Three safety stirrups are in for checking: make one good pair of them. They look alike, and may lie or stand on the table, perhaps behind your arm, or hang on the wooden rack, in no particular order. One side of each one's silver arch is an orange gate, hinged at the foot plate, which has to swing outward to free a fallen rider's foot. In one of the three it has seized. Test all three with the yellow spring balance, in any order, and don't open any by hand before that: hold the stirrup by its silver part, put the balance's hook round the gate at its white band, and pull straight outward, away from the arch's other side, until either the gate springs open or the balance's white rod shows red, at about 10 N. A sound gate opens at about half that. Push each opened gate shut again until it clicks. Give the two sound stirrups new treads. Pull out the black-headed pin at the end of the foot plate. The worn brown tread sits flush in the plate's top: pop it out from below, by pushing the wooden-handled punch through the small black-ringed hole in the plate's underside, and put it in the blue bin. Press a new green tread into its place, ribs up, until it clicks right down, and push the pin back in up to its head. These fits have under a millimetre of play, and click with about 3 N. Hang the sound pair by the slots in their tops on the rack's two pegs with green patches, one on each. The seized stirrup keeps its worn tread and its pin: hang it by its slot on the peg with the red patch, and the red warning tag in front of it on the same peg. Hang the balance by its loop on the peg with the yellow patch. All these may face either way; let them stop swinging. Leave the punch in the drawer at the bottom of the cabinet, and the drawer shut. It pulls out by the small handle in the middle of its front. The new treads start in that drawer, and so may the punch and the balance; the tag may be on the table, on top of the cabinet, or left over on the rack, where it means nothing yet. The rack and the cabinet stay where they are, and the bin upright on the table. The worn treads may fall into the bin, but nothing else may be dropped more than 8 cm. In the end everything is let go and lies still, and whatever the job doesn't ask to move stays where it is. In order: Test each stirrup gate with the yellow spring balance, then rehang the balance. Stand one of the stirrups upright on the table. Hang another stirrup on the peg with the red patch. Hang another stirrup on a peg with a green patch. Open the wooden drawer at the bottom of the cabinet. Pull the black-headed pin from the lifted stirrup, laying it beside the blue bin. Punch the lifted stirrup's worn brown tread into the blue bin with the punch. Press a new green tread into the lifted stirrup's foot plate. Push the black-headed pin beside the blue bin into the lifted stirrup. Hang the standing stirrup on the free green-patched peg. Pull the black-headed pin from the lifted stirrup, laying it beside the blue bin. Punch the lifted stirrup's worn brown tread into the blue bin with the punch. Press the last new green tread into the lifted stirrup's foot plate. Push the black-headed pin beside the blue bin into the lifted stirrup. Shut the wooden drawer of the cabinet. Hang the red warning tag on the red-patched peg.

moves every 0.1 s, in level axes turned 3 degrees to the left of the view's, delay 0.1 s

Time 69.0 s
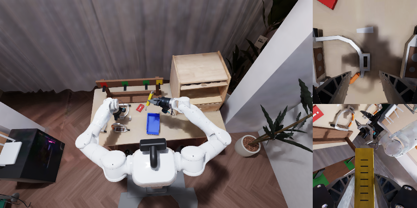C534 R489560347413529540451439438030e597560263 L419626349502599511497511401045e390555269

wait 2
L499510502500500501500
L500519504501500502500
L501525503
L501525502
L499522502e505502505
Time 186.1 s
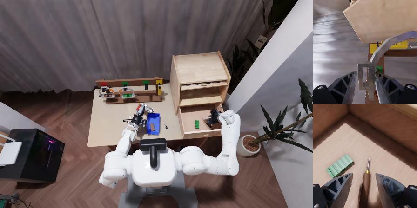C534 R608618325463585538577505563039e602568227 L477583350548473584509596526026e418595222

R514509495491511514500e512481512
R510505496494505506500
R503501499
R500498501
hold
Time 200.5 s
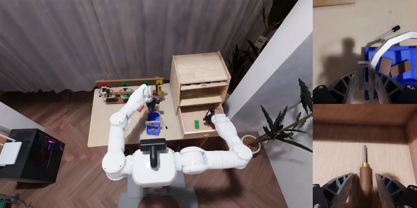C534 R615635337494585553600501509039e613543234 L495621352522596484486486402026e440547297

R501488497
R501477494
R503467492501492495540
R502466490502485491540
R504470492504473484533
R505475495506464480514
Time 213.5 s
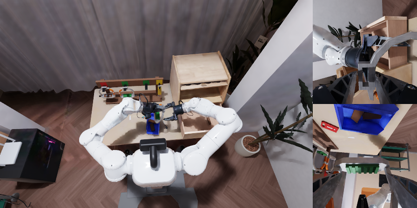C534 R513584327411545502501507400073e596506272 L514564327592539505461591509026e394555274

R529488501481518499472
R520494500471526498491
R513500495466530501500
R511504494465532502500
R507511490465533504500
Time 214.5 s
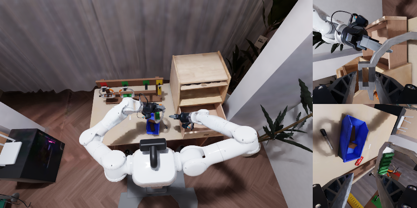C534 R528591323426558535435425488038e609508246 L514564327592539505461591509026e394555274

R495525489471536514500
R495528489471536514500
R494529488472536516500
R493528490474538517500
R493528491475539519500e496601448
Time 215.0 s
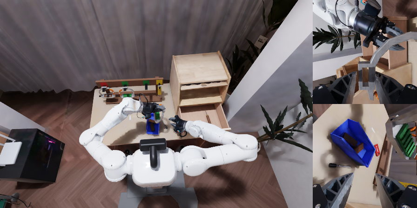C534 R527605320440563550474426563038e613521240 L514564327592539505460591509026e394555274

R494530490475539519500e486613439
R499535492472548524500e473631425
R499542489468555527500e457651410
R497544485469553526500e437672387
R497541486472551525500e413692358
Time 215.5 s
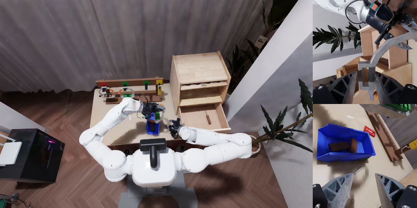C534 R525613319451563560534451580038e612529245 L514564327592539505460591509026e394555274

R499534489478545522500e395705329
R501530490482540519500e377717297
R500520493489526512500e375722268
R498511497494515508500e373727242
R500506499497507504500e381727229
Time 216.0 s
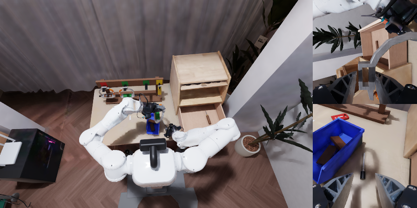C534 R524627315472570566591498541038e602530270 L514564327592539505460591509026e394555274

R501503500e386727222
Re388727220
Re388727220
Re388727220
R499512503
R497522507501501500500
R496527508e459496543
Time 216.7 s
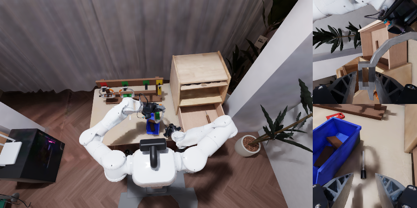C534 R524630316473570566593501536038e597530275 L514564327592539505460591509026e394555274

R497527507500500498500e455496540
R497521508
R496518508
R498514505e471499518
R498510503e475498514
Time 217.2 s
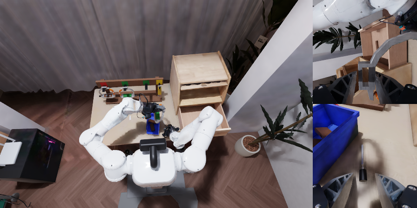C534 R523641320475570566594501535038e581530290 L514564327592539505460591509026e394555274

R499504502
R499501502
R501501500500500500462
R501501500500500500462
R501501500500500500476
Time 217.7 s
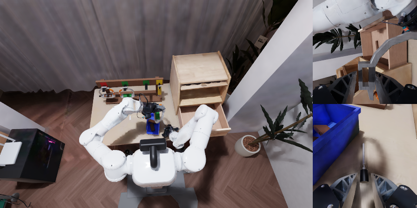C534 R522643320474570566593500536019e575529293 L514564327592539505460591509026e394555274

R501501500500500500487
R501501500500500500487
R501501500500500500487
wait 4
R501489499 L493501507499496497490
R501478499 L486502515497493494490
R498466501495501506490 L476505524495489489490
R497461501490503512490e532458475 L471505530494486486490
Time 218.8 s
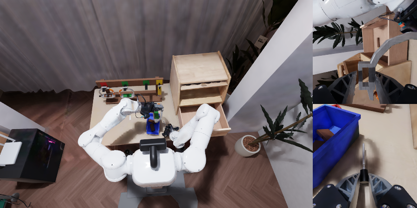C534 R522639320474570566593500536014e576526293 L511565330593536509464593505026e393556272

R496451504483506522490e550458453 L464509535492483484490
R493447504478508528490 L462508538492483481490
R491440505478512532490 L463509536492485482490
R488438501479512534490 L466509533493487483490
R487439489481512534490e542520429 L474505526495491486490
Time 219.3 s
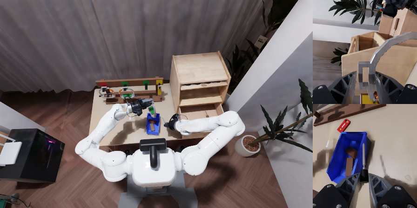C534 R518615317447574541584552514014e600512266 L493568348594507533497599486026e388562260

R489442481483512533490e538542420 L481504519495493489490
R487447469487510534490 L491500510498496494490e505509497
R487451465491508534490 L498500504e504507498
R478462484496503533490e490585436 L501498500
R478475505500499530490e492540490 L501498500
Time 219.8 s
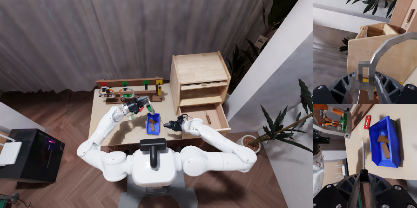C534 R514594306422553533552585486014e614537228 L486570355591498541510598482026e389566258

R487496519501499514490 L501498500
R492505522 L501498500
R494500514 L501498500
R497497507
R499498502
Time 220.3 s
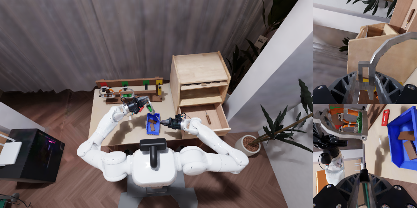C534 R506589311411531532528595486014e610553228 L486570355591498541511598482026e390566258

hold
hold
hold
R499500503
R497502506
R497502508
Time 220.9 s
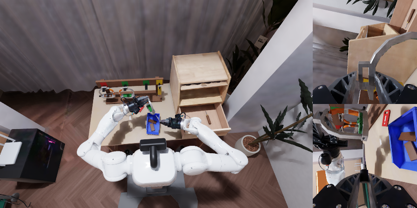C534 R506589312411531532528595486014e609554229 L486569355591498541511598482026e390566258

R497502508500501501490
R498501505
hold
hold
hold
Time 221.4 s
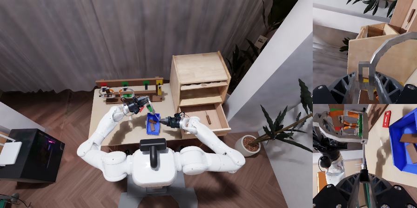C534 R505590314411530533527595486014e607558230 L486569355591497541511598482026e390566258

R501501502500497500490
R500502503499494501490
R500501506499495502490
R499500506500497501490
R499500505
R498500503
